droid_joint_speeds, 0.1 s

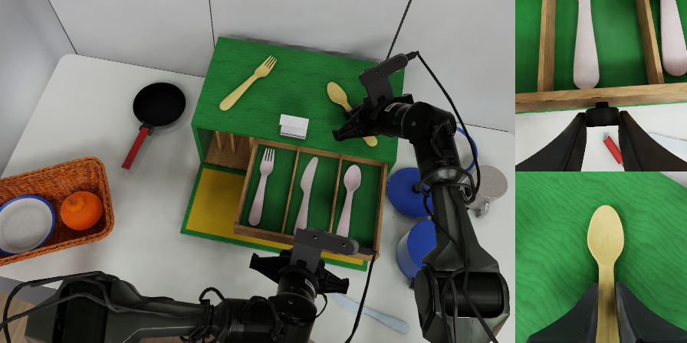R joints 12 116 -106 25 49 -41, 525 -138 226, 50 43 -75, 65 -76 0, 14. L joints -76 114 -88 46 65 -91, 237 -84 179, 63 -3 -77, -7 -100 -2, 24. Camera 12 -48 990, 42 8 -91, 20 -98 0

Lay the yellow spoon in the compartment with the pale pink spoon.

[0.10, -0.09, -0.26, -0.32, 0.36, 0.52, 1.00, -0.02, -0.08, -0.02, -0.01, 0.02, 0.02, 0.58]
